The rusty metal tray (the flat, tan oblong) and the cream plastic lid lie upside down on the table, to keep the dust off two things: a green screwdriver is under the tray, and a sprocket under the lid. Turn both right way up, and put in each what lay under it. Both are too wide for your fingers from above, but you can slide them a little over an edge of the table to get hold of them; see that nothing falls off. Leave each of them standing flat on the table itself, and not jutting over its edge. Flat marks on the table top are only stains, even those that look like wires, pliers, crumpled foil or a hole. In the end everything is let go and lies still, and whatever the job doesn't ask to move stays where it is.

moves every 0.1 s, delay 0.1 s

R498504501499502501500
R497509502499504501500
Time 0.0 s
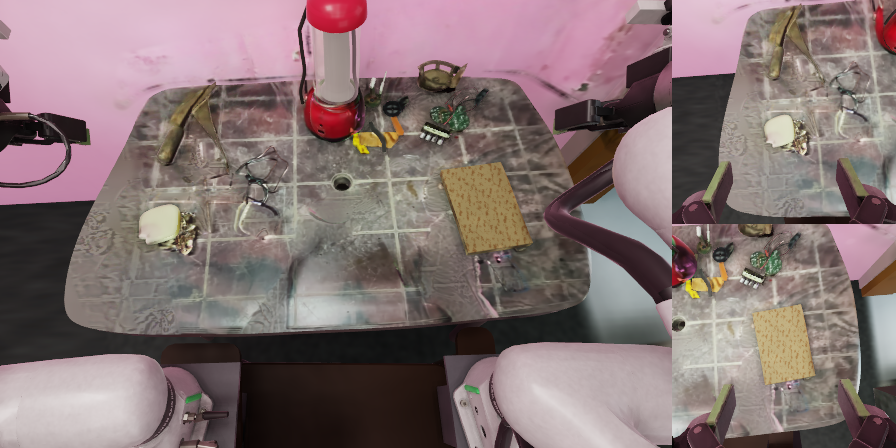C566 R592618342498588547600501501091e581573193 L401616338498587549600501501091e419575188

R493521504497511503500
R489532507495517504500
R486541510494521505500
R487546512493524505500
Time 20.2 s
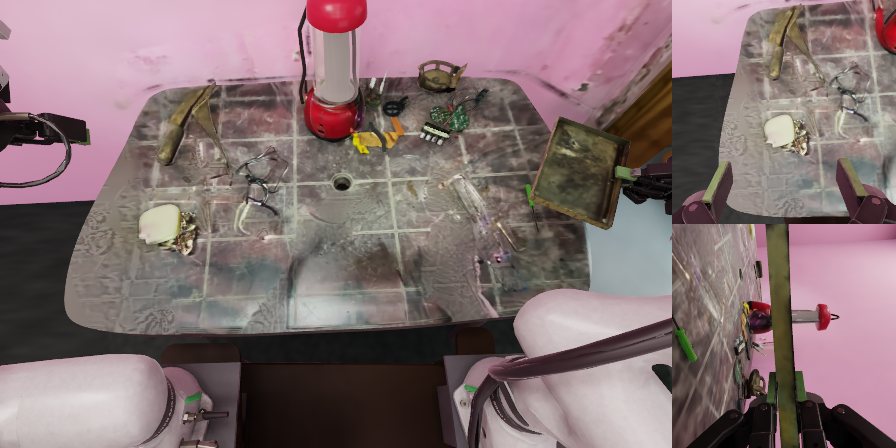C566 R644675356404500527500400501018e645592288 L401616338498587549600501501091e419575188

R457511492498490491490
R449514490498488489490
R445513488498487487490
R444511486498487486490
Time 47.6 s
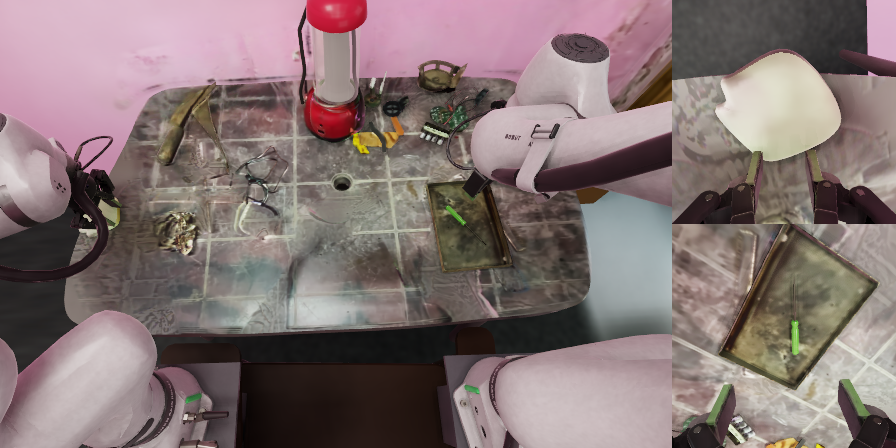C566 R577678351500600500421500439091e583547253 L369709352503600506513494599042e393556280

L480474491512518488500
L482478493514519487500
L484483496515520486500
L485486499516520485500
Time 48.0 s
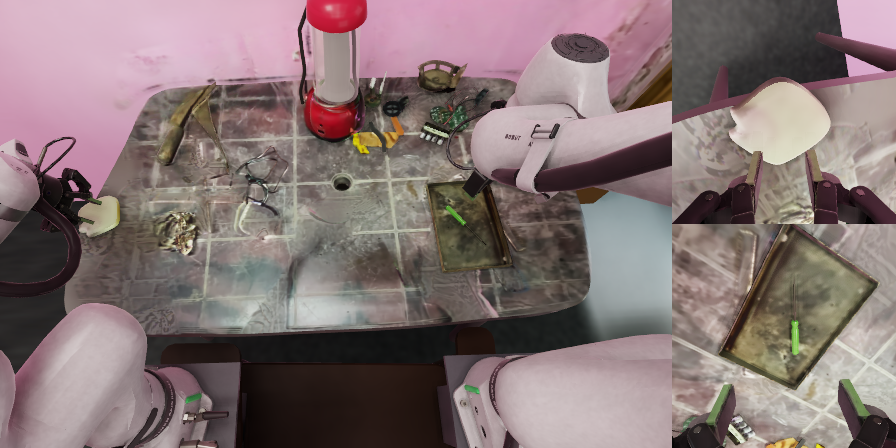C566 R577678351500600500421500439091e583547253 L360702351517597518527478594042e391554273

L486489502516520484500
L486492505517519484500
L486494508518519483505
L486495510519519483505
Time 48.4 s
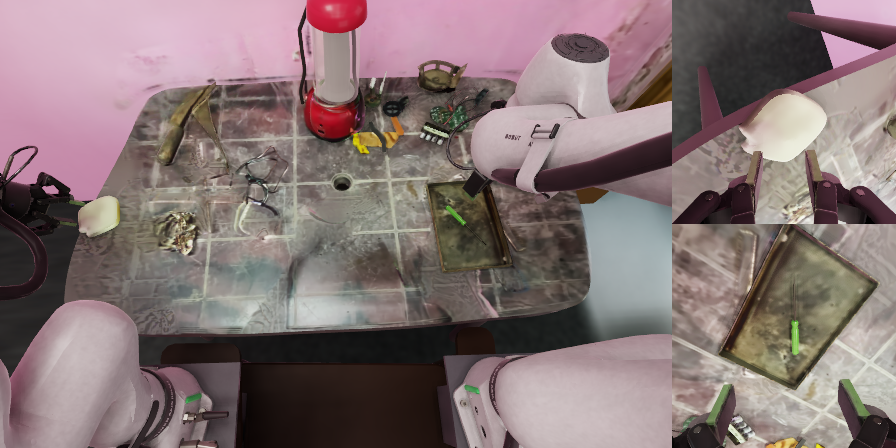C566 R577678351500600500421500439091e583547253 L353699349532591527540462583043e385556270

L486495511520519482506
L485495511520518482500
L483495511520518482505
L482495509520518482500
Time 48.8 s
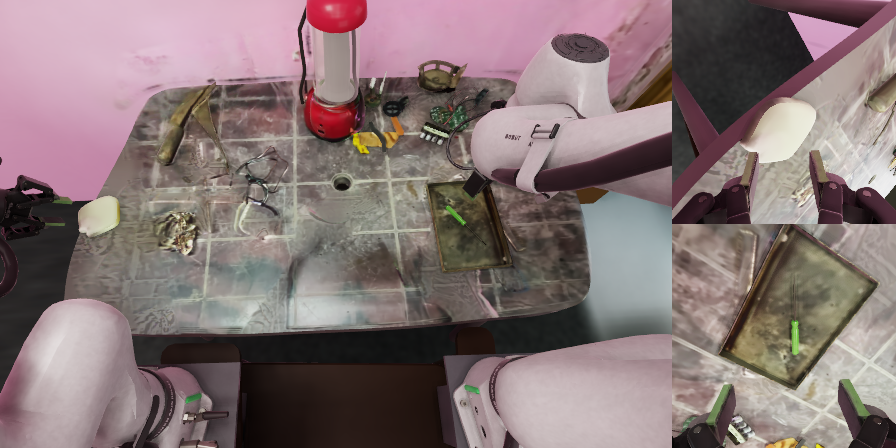C566 R577678351500600500421500439091e583547253 L348697350550580533546443568049e373561267

L482498507520519483505
L482500505519520483500
L484505504519520483500
L486509503519520483500
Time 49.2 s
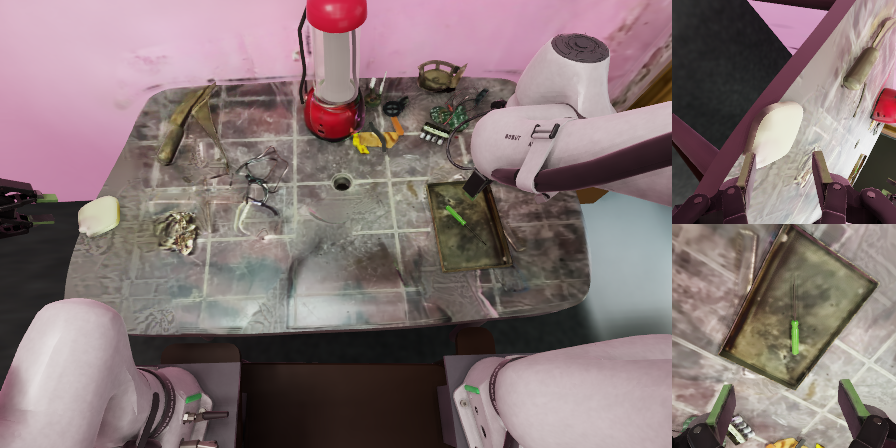C566 R577678351500600500421500439091e583547253 L342697351566566536546426549054e360571265

L489513502518518484500
L492515501517516485500
L494514501515514487500
L497509500511511490500
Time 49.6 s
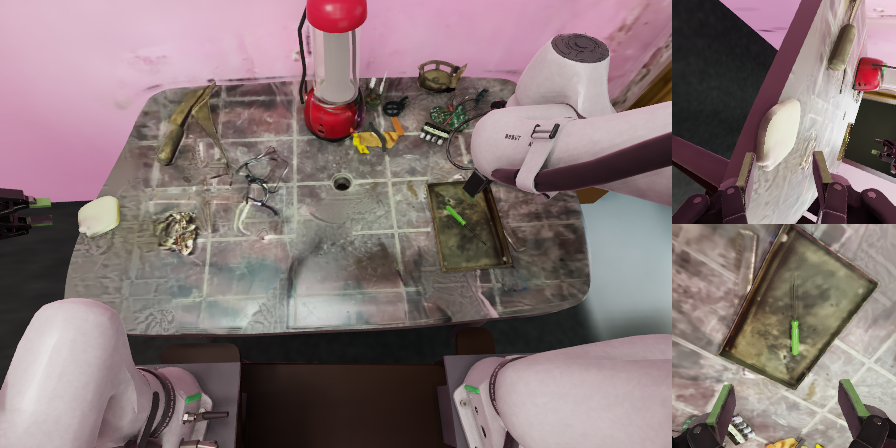C566 R577678351500600500421500439091e583547253 L339700351579551534542414531054e348585264

L497506500509510492500
L498503499509510493500
L498502498509511493500
L500502498508510493500
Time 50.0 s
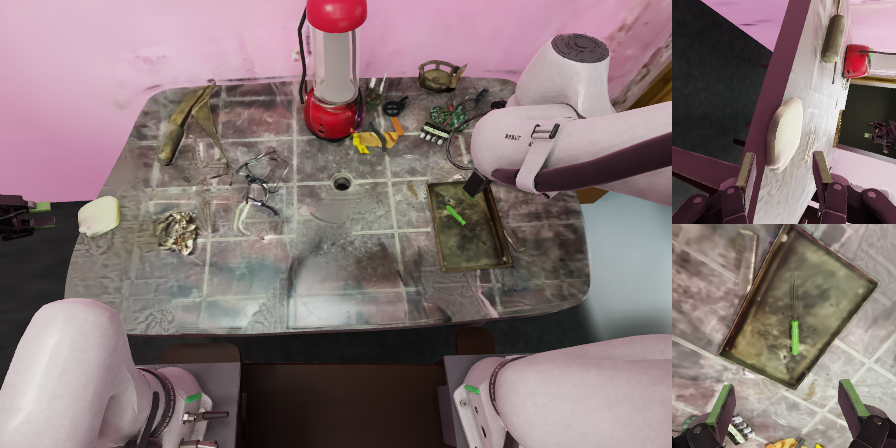C566 R577678351500600500421500439091e583547253 L337703351585542532537410521054e343596265

L501503499507509494500
L502504500507509494500
L503502500505507496500
L504500500504506497500
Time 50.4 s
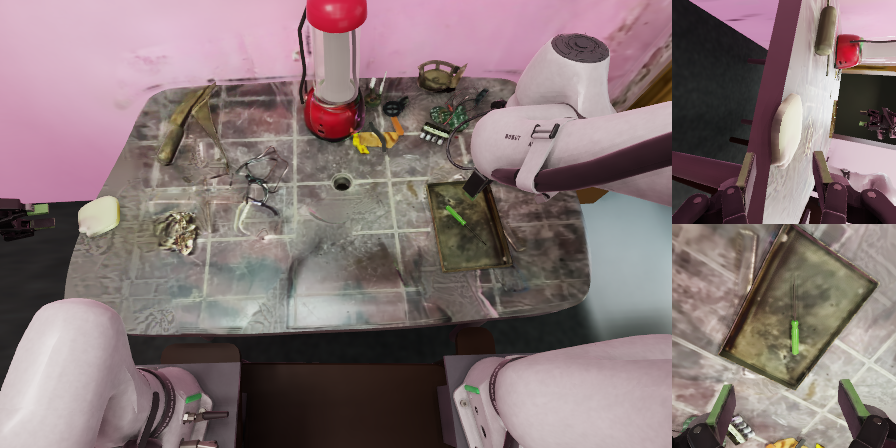C566 R577678351500600500421500439091e583547253 L335705350588537530534407514054e340602265

L504498499503505498500
L505496498503505498500
L506495498502505498500
L506496498502505499500
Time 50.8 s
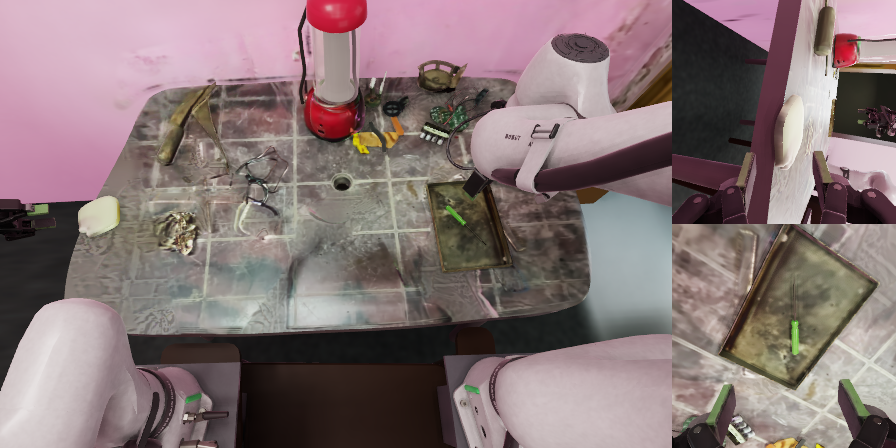C566 R577678351500600500421500439091e583547253 L335705351589535530533406513054e339605266

L505498498501504499500
L503500499501503500500
hold
hold
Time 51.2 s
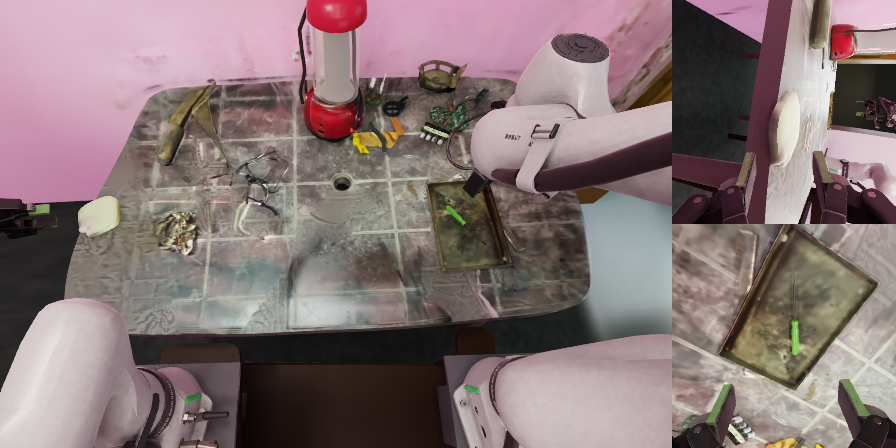C566 R577678351500600500421500439091e583547253 L337705350590534527533406510054e340605267

hold
hold
hold
hold
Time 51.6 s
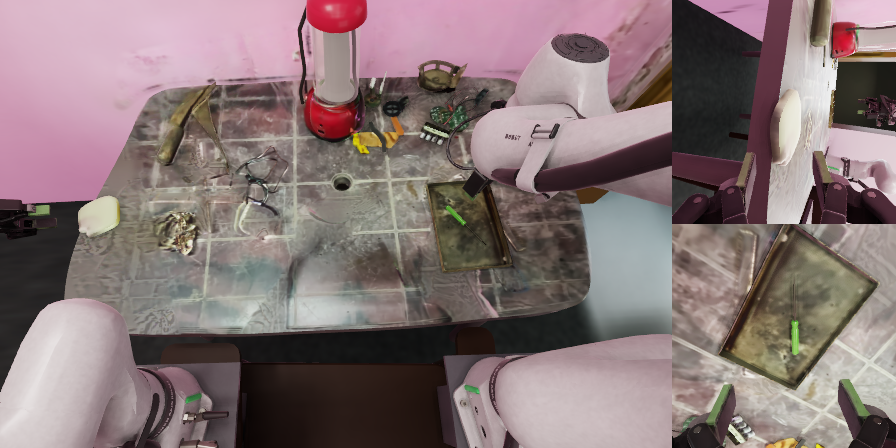C566 R577678351500600500421500439091e583547253 L336705350590535526533406510054e340605268

L501498501
L501498501
L501498501
hold
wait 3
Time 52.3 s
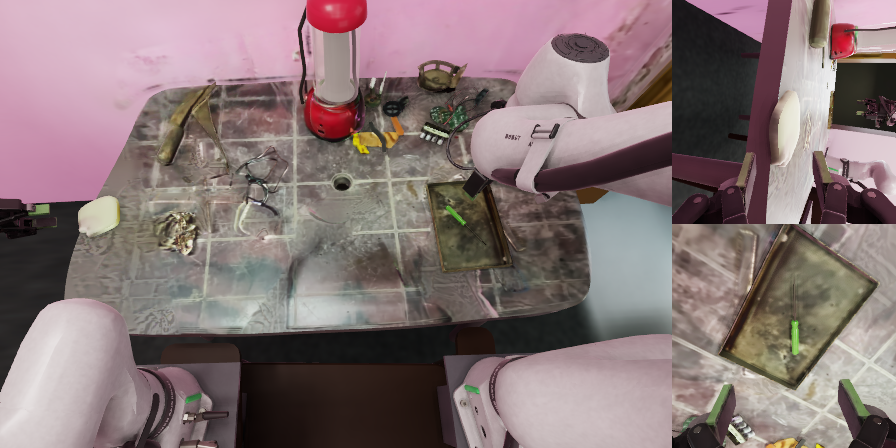C566 R577678351500600500421500439091e583547253 L336705350590534527533406510054e340605268

L502501500500500497500
L504502501501501495500
L507507503502502490500
L509512507504503485500
L510518511505503480500
L511523515506504477500
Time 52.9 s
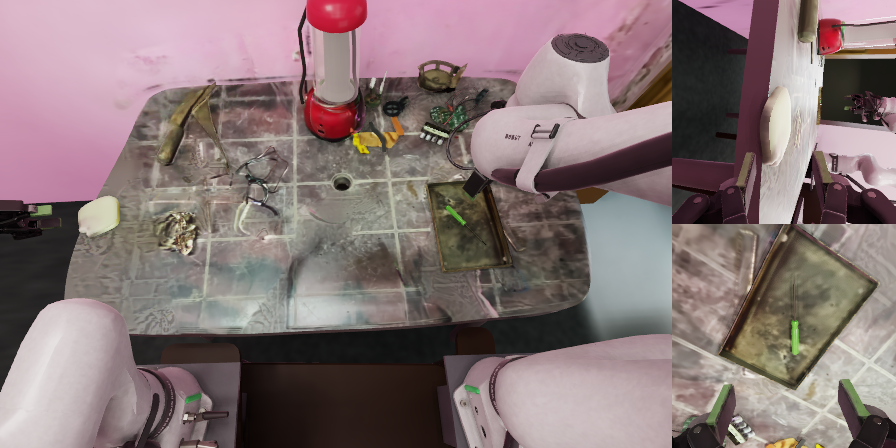C566 R577678351500600500421500439091e583547253 L340704350594525525524403507054e339610269

L512524517506504479500
L512524517505503482500
L512518516503502488490
L511511514501501493490
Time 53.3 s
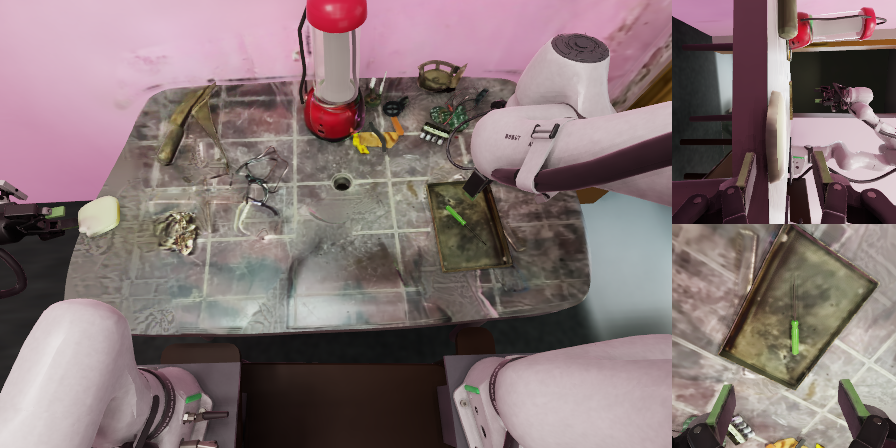C566 R577678351500600500421500439091e583547253 L344709352597506522506400501054e337626272

L507504511500501497490
L504500508
L501499506
L500500504
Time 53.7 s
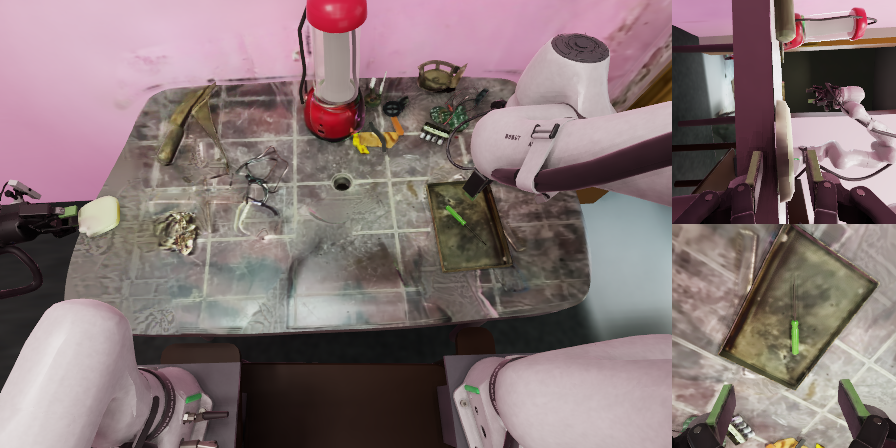C566 R577678351500600500421500439091e583547253 L348711354598499521500400499042e338633274

L500501503498500500460
L500501503498500500460
L500501503498500500460
L500501503498500500470
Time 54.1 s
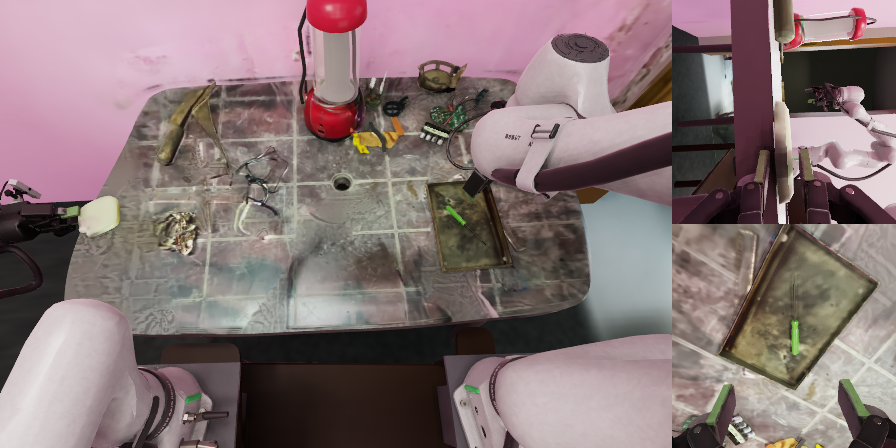C566 R577678351500600500421500439091e583547253 L348711355598499521499400498026e338633274

L500501503498500500479e502499507
L500501503498500500486e502499507
L500502502499501501486
L500502500499501501486
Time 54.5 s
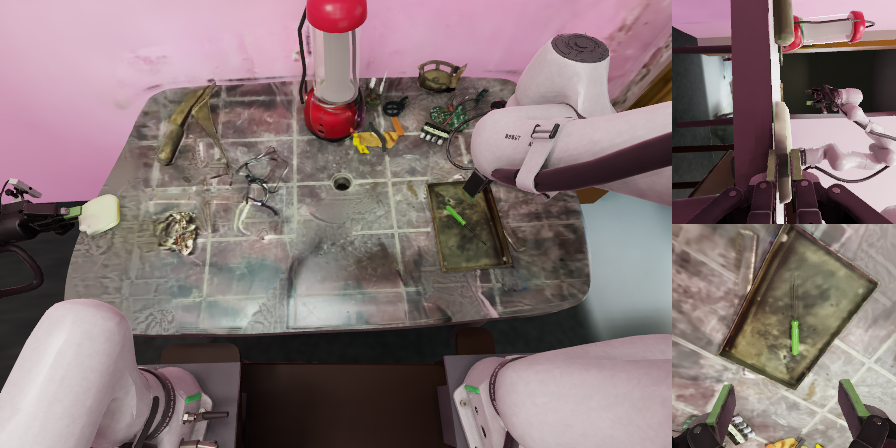C566 R577678351500600500421500439091e583547253 L348711355598499522499400499014e338633274

L499497499
L498493498
L501480498
L504467498
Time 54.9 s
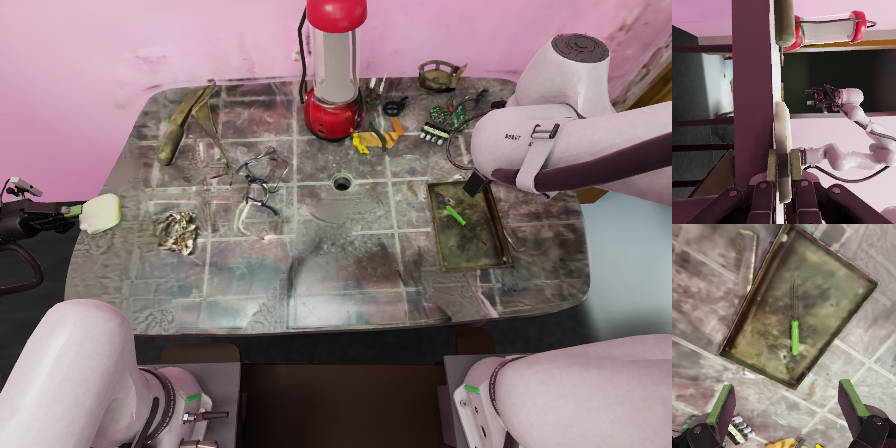C566 R577678351500600500421500439091e583547253 L348711356598499522499400500014e339632275

L510451498
L517440497
L519444495
L519453493
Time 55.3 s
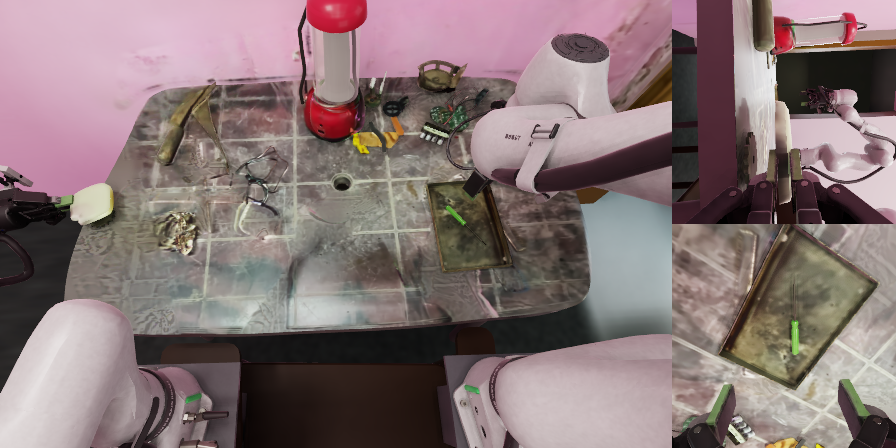C566 R577678351500600500421500439091e583547253 L349699358598499521499400499014e339624275

L516471492
L512485493
L510494495
L508498497
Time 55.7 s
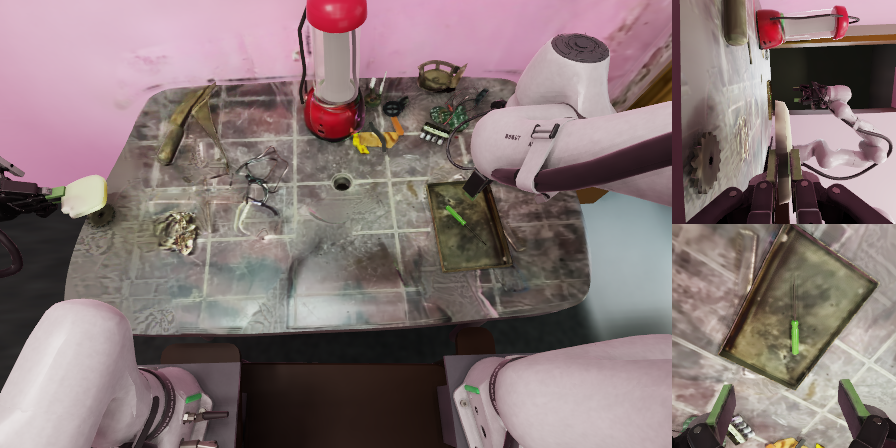C566 R577678351500600500421500439091e583547253 L351690357598499519499400500014e339614274

L507499499
L506498499
L505497499
L505497498
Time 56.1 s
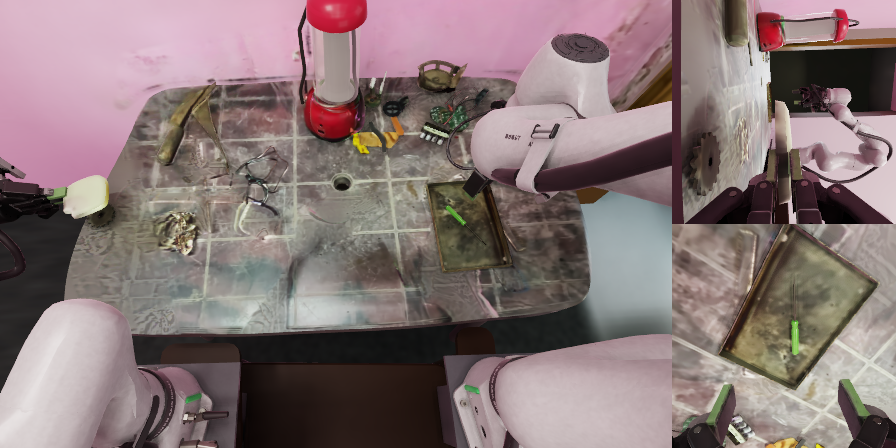C566 R577678351500600500421500439091e583547253 L352690357598499521499400500014e339613272

L504498498
L503500499
hold
hold
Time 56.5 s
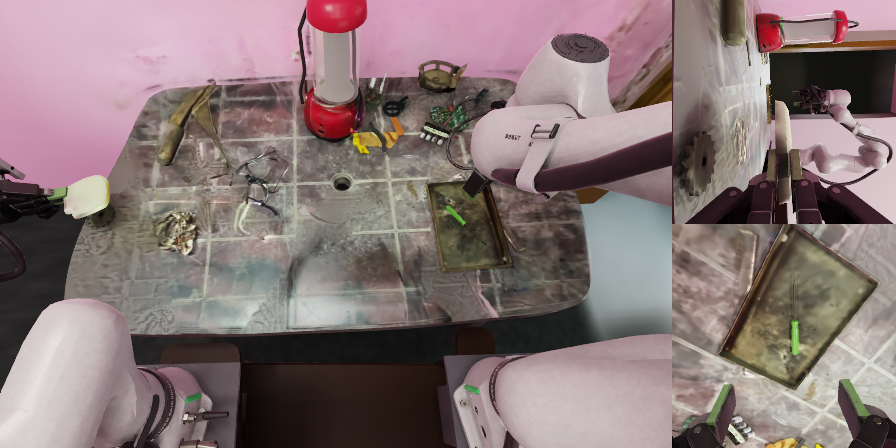C566 R577678351500600500421500439091e583547253 L353689356598500522499400501014e339611271

hold
L499501501
L499501501
L499501501
L499501501
L499501501
L499501501
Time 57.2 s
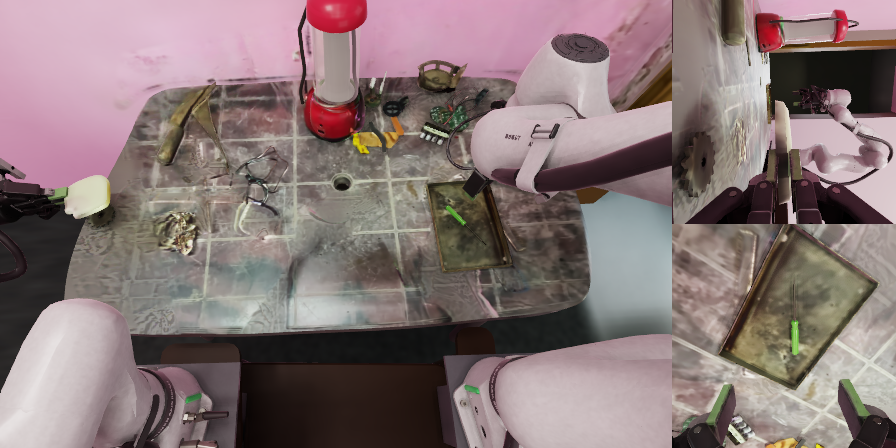C566 R577678351500600500421500439091e583547253 L353689356598500522500400500014e339611271

L499501501
L499501501481500496490
L499501501463500492490
L499501501443500488490
L499500499431501486490
L499497498424502484490
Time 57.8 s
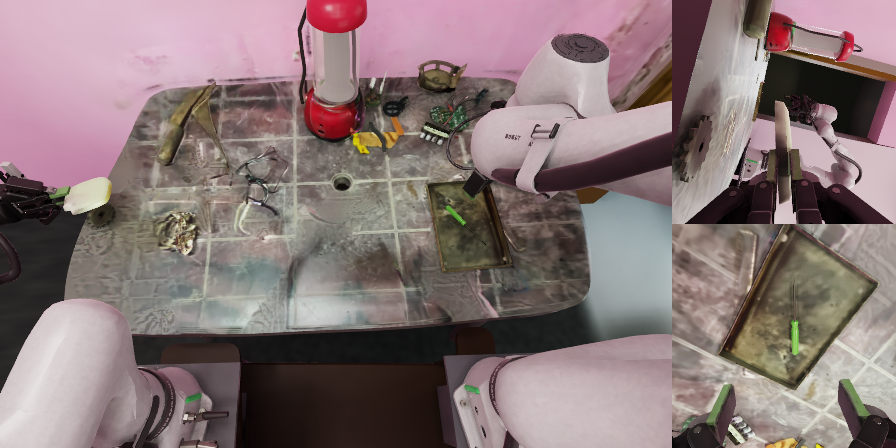C566 R577678351500600500421500439091e583547253 L353690357597499523493404526014e339611272

L499495496421503483490
L498493496420503482490
L498494496420502482490
L499494496420502482490
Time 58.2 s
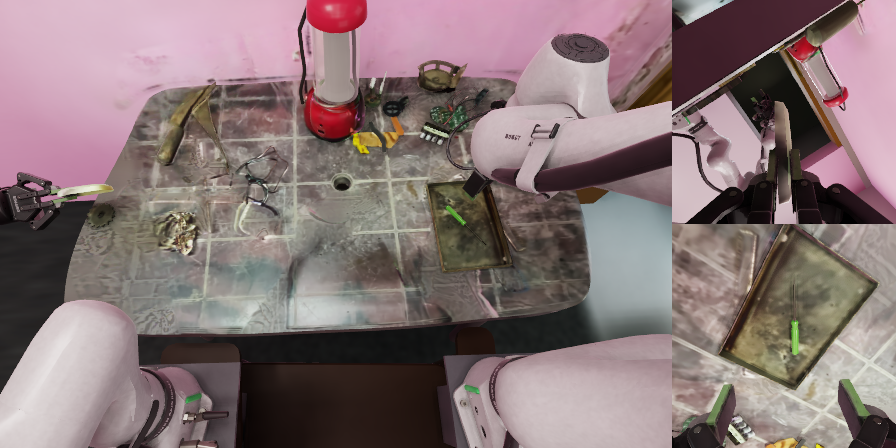C566 R577678351500600500421500439091e583547253 L353691358597500523480451585014e342609278

L499494495420501481490
L500494495420501481490
L500495495420501481490e513495523
L500495495420502481490e513497523
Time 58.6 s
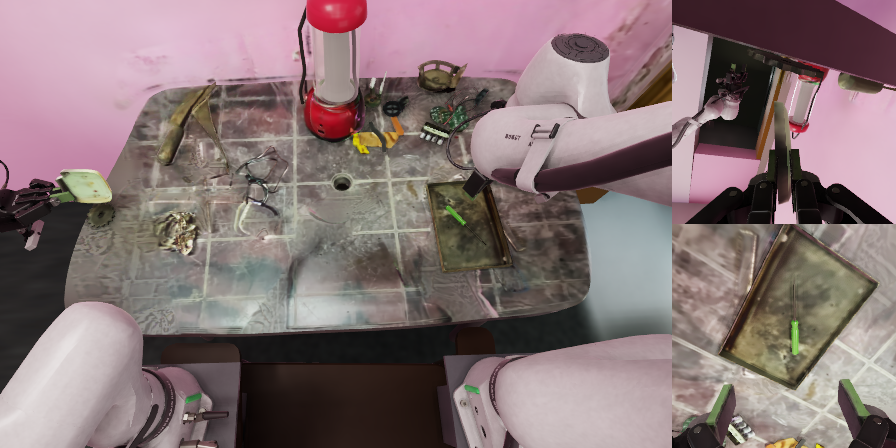C566 R577678351500600500421500439091e583547253 L353691358597501523479540589014e345607284

L501495496419502481490
L501495496424502482490
L501495496428502483490
L500495495450501487490
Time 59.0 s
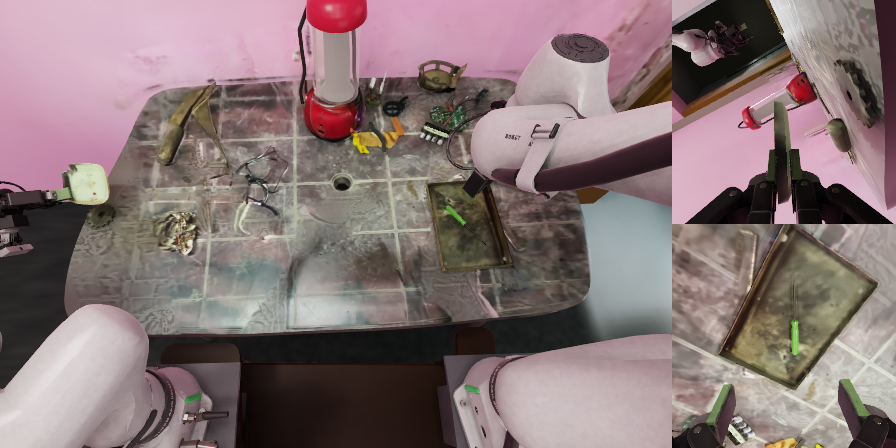C566 R577678351500600500421500439091e583547253 L353691358597501522491594534014e348606290

L500495495470501492490
L500496495485501495490
L500495495492501496490
L501495495495501496490
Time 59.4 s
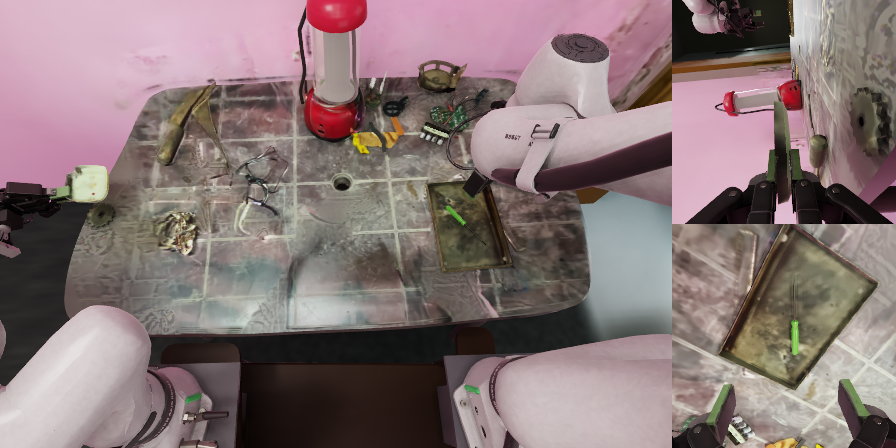C566 R577678351500600500421500439091e583547253 L353691358597502522497600504014e350606292

L501495495496501496490
L501496496497501497490
L501498498
hold
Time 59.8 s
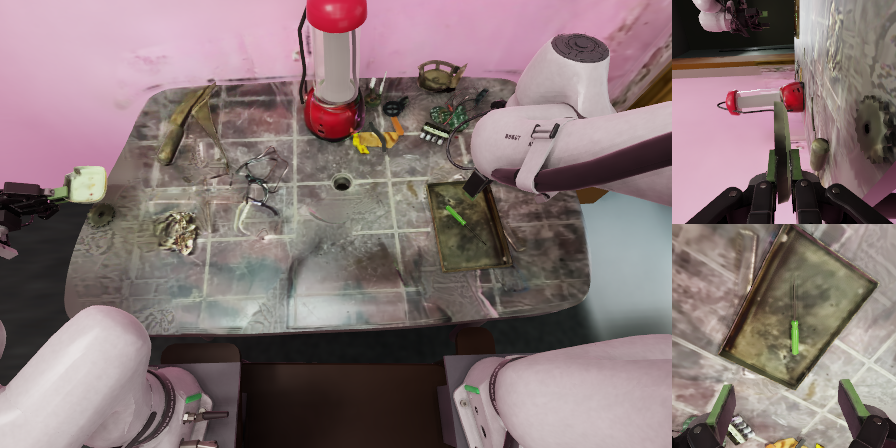C566 R577678351500600500421500439091e583547253 L353690357598500522500600501014e350606292

hold
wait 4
L504502500500502502490
L509503499500504503490
L521504498499510508490
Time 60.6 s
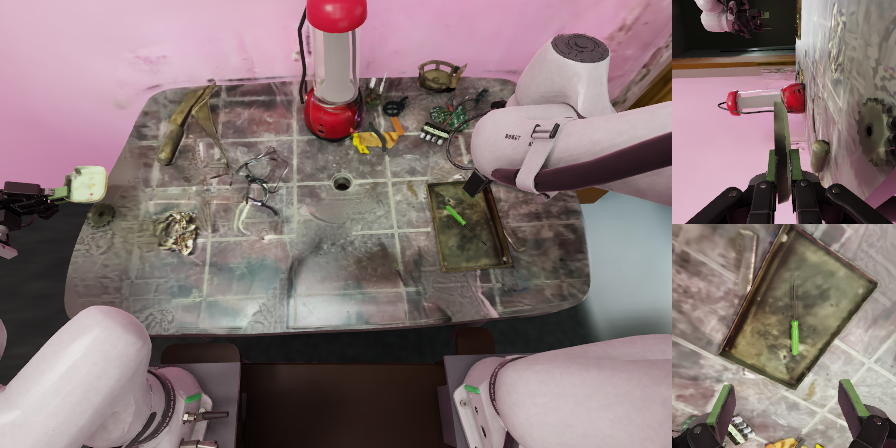C566 R577678351500600500421500439091e583547253 L353690357598500521501600500014e350605293

L532506496498516512490
L542507494498521517490
L547508494499523520490
L550508492499523521490
